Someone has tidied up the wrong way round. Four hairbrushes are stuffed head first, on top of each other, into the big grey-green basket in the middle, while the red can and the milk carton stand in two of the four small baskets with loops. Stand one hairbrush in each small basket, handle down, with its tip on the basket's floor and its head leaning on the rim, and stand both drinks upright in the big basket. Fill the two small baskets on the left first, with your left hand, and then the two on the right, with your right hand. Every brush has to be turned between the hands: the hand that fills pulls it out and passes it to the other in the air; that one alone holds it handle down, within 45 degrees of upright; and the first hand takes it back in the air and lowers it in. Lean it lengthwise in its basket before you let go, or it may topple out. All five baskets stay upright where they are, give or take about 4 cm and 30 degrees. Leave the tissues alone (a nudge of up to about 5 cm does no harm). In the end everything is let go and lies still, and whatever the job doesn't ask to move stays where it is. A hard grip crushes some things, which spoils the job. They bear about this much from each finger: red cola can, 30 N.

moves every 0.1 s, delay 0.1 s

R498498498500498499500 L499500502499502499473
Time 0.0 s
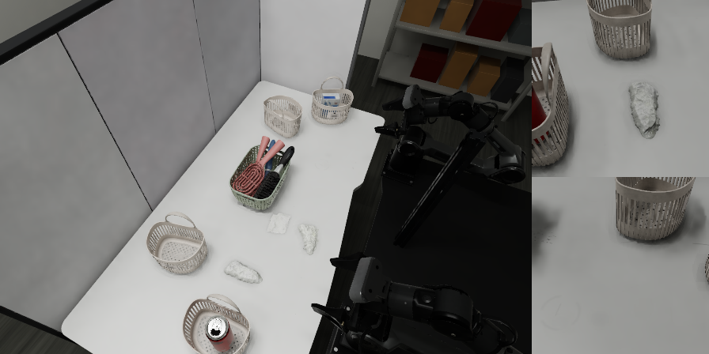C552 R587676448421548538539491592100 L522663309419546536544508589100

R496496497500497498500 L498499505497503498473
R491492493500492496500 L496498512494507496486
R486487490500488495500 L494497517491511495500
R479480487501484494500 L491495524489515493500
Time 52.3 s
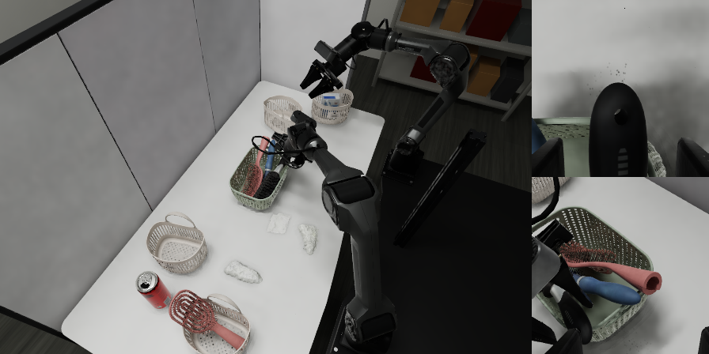C552 R526657458425556463461508592050 L513698431492585552582535455050

L498513508
L499509506
L500505503
L500503502
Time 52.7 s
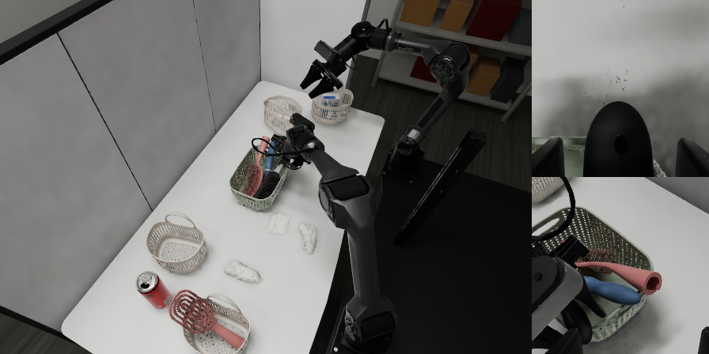C552 R526657458425556463461508592050 L513702433492585552582535455050

L500502501501500500460
L500502501501500500460
L500502500500500500465
L500503499500500500473
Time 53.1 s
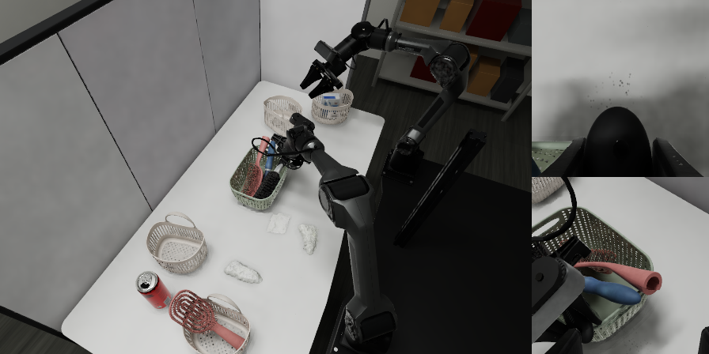C552 R526657458425556463461508592050 L512701434492585553582536456028

L501503499500500500473
L500503499500500500473
L501499499
L501495499
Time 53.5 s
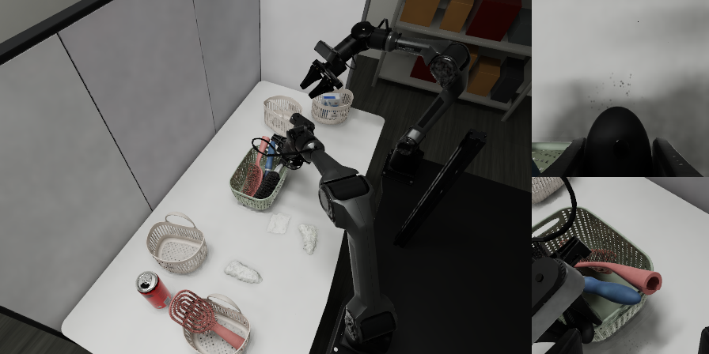C552 R526657458425556463461508592050 L512701434492584553582536456028

L502485501
L503475502
L503465503499498498490
L503461503500497497490
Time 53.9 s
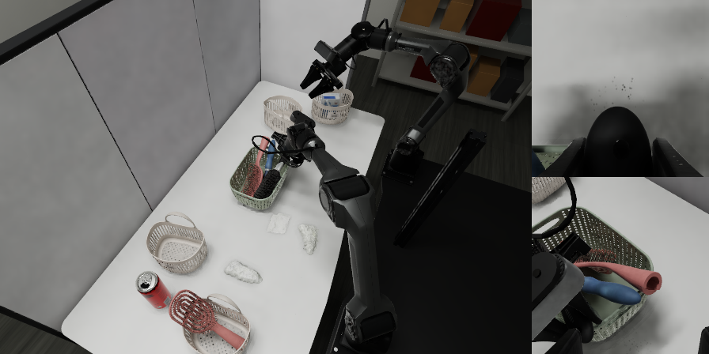C552 R526657458425556463461508592050 L513697435492584553583535456028

L500465500500493494490
L498472497500489491490
L495480493500485488490
L491487490501482485490
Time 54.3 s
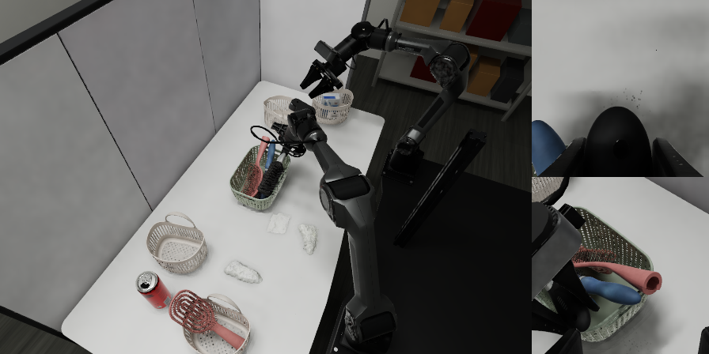C552 R526657458425556463461508592050 L513689436493585553588530464028

L489490488501481483490
L488490486501480482490
L489490486501480482490
L490490485501480482490
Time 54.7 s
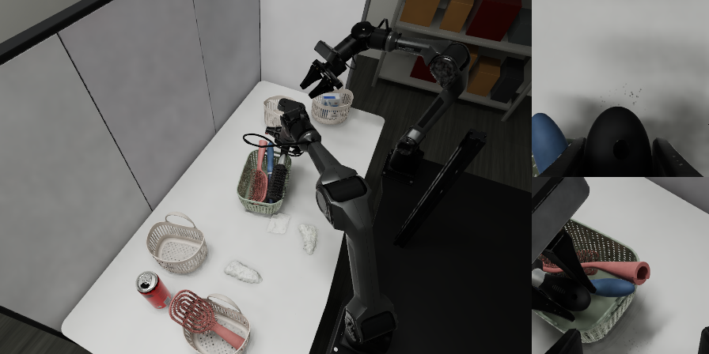C552 R526657458425556463461508592050 L509687433496585553598515484028

R499500498498500499506 L491491486500479482490
R498500496496501499506 L492491486500480482490
R495501489492502497500 L493490486500480482490
R493501484488503495500 L492489486501480482490
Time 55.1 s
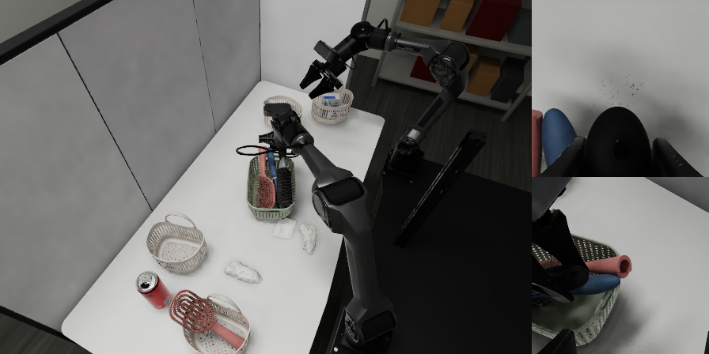C552 R526657458426555463462511592055 L506687430499585553600498506028

R491502478483505493500 L492488486501480482490
R489502475481506492500 L493488486501480482490
R489502473479507490500 L493488486501481481490
R489504473479507489500 L493488487501481481490
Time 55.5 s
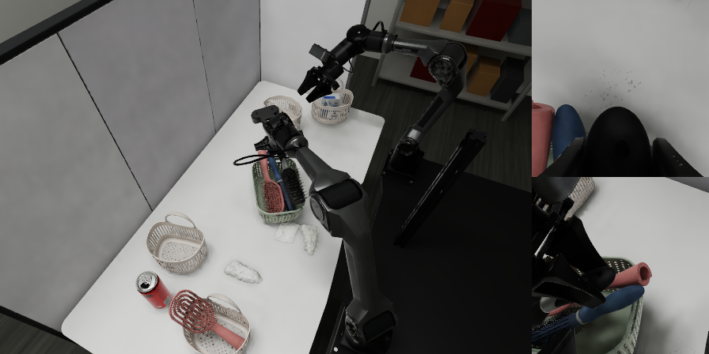C552 R523657449428553455468532589055 L503685426502584554594480528028

R490505473479508489500 L493488487501481482490
R490505473479508488500 L492487487501481482490
R490505473479508488500 L493486487501481482490
R491504473479508487500 L493486487502481482490
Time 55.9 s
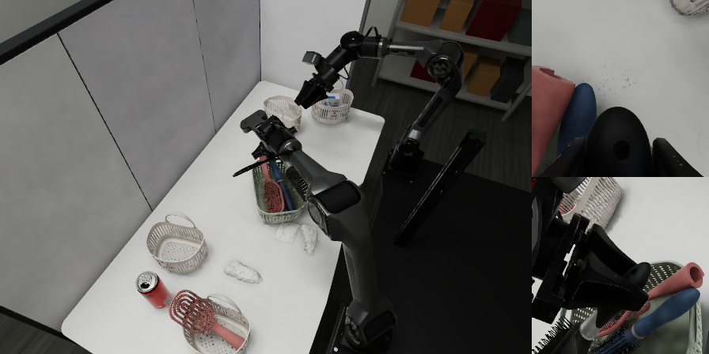C552 R520657440431551448480555581055 L501683423505583556581464546028

R492505473480507487500 L493486488502481482490
R492505473481507486500 L493486488502482482490
R493505473481507486500 L493485489502482482490
R493505473481507486500 L493485488502482482490
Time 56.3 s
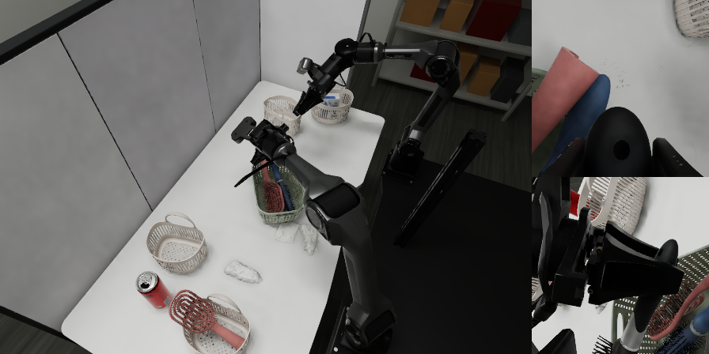C552 R518658433434549443493572570055 L498682420508581558564452559028

R494506473481507485500 L494485488502482481490
R494506473482507485500 L494485488501482481490
R496505482488506489500 L497487491501488486490
R497505484490505490500 L498488491501489488490
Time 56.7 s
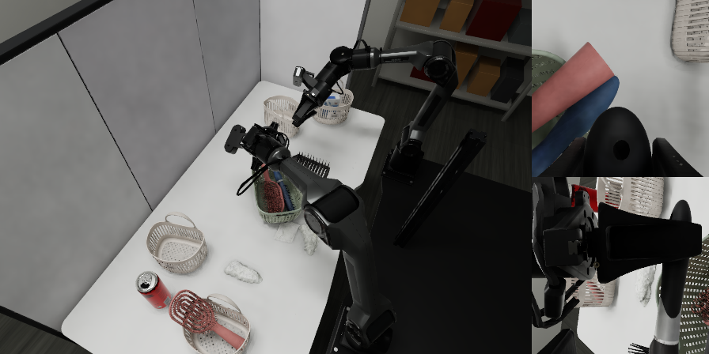C552 R516659423438547437512585551055 L495679417510579561538441571028

R498505484490504490500 L498488491502490489490
R498505483490504490500 L498488492502490488490
R498505488493503493500 L498488494502493491490
R499505491494503494500 L498488495501494492490
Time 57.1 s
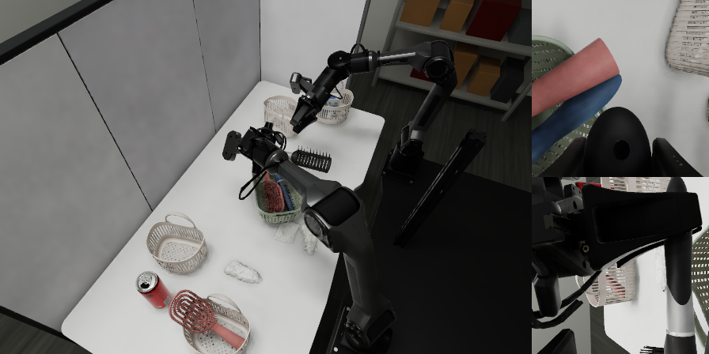C552 R515659419440546435522588542055 L494678416511577562525437573028

R499505491495503495500 L499489494501494493490
R499505490495503494500 L499489494501494492490
R499505490495503494500 L499488494502494492490
R499504491495502494500 L499489495502495493490
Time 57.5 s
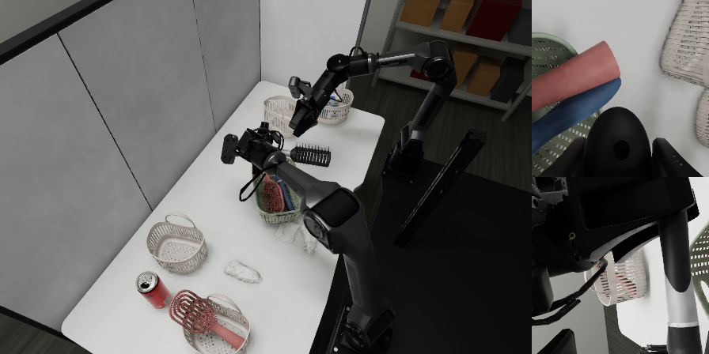C552 R515660416441546434528589536055 L493677415512576563517436575028

R499505491495502494500 L500489495501495493490
R499504494497502496500 L501490496501497495490
R500503496 L502491496501498496490
R500503498 L502491496
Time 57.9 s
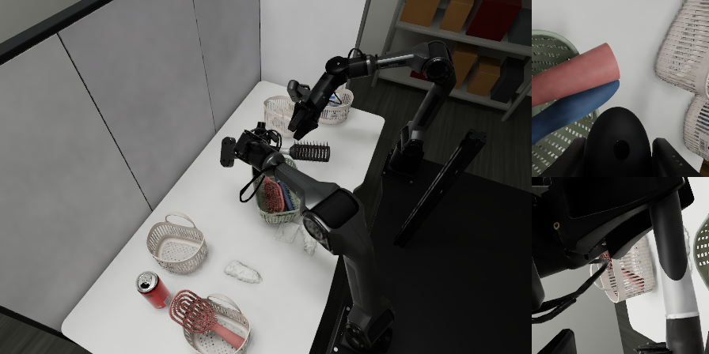C552 R514660414442545433532589532055 L493676414512576564510435575028

R500503498 L502491496
R500503499 L502492497
R501503499 L502492497
R501502499 L502493498
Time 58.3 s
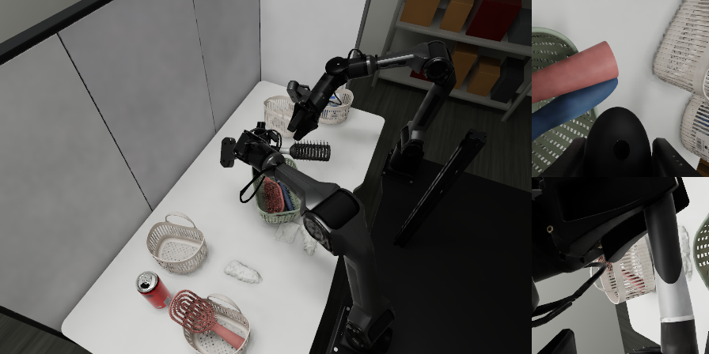C552 R514661414441546433533589532055 L493675414513575565510434575028

L501496498
L501498499
hold
hold
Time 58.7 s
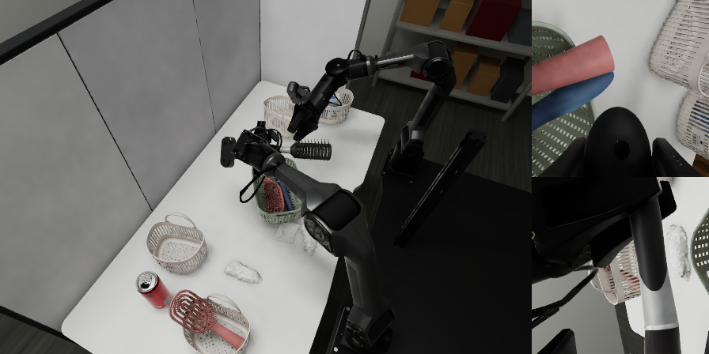C552 R514661414441546433534589532055 L493674414514575565509434574028

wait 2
R497503497500499501500
R494507494
R488513487499499502500
R483520483498498502500
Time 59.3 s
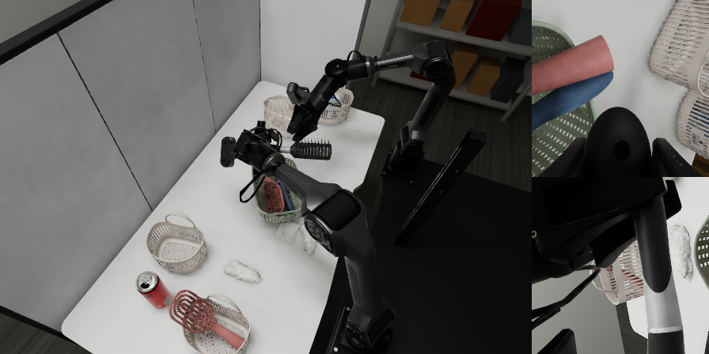C552 R513662412441545433532589532055 L493674414514575565509434574028

R481520481
R481518481
R485512485
R487508490
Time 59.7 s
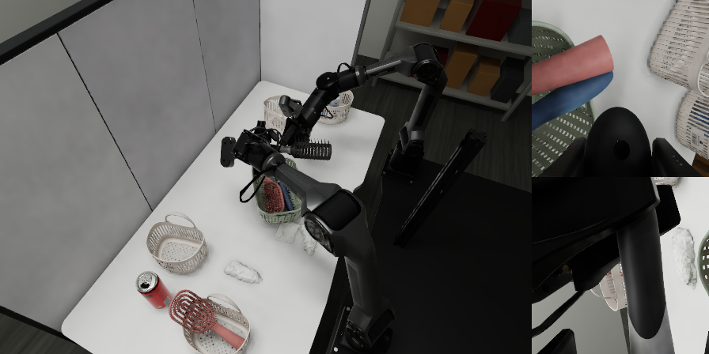C552 R508669406442544431531590530055 L493674414514575565509434574028

R491503495
R495500498
R496499500501500501460
R497499500501500501460
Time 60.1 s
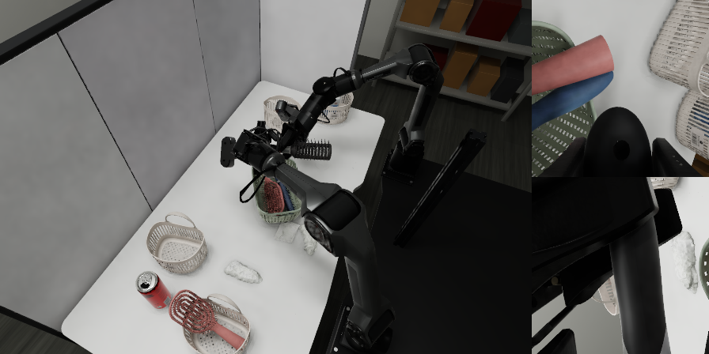C552 R506670404441544432531590530042 L493674413514575565509434574028

R497499500500500501460
R498498500500500501478
R498499500499501499483
R498499500499501499483
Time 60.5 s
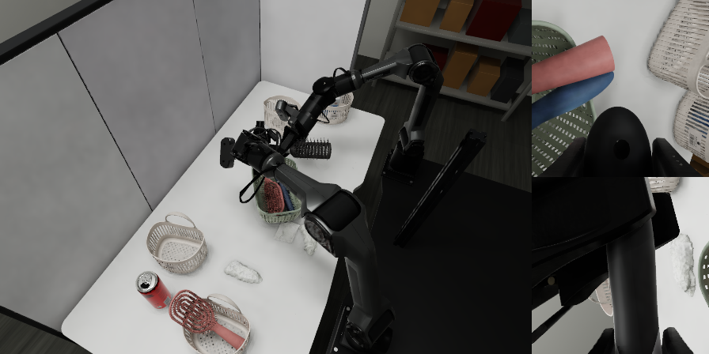C552 R506670404441544432529590532018 L493674413514575565507434575028

R498499500499501499483
L500501501500501501526
L500501501500501501526
L500501502500501501521
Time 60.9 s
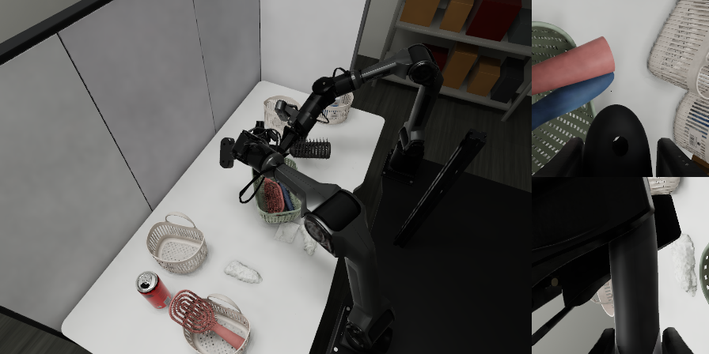C552 R505669404441544432532590530018 L493674413514575565508434575049

hold
hold
hold
hold
